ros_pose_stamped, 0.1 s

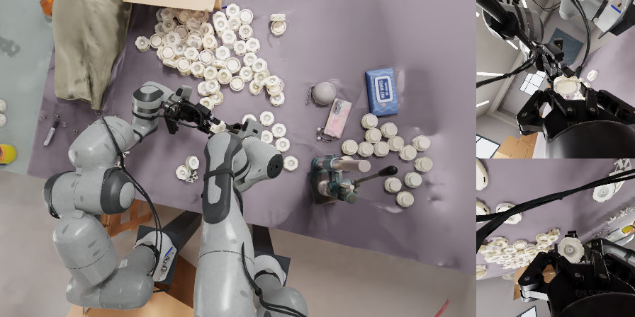R 560 49 169, 27 63 -73, -62 69 36, 62. L 566 54 168, -32 -94 12, -47 4 -88, 64. Camera 469 -99 1025, 0 6 -100, 19 -98 -6
right_pose: {position: {x: 0.5598, y: 0.0488, z: 0.1687}, orientation: {x: -0.275, y: 0.889, z: 0.278, w: 0.239}}
right_gripper: {position: 0.0622}
left_pose: {position: {x: 0.5661, y: 0.0536, z: 0.1682}, orientation: {x: 0.052, y: -0.660, z: 0.690, w: 0.293}}
left_gripper: {position: 0.0635}

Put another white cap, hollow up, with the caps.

right_pose: {position: {x: 0.5591, y: 0.0487, z: 0.1700}, orientation: {x: -0.275, y: 0.889, z: 0.278, w: 0.239}}
right_gripper: {position: 0.0229}
left_pose: {position: {x: 0.5657, y: 0.0536, z: 0.1685}, orientation: {x: 0.052, y: -0.660, z: 0.690, w: 0.293}}
left_gripper: {position: 0.0876}
